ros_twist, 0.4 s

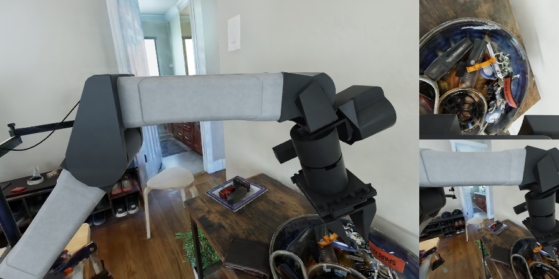R 497 -222 145, 42 -2 -91, 83 -41 39, 24. Camera 194 -357 410, 41 86 -31, 89 -45 -8

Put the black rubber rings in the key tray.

twist: {linear: {x: -0.024, y: -0.028, z: -0.058}, angular: {x: 0.03, y: 0.08, z: -0.07}}
gripper: {position: 0.024}
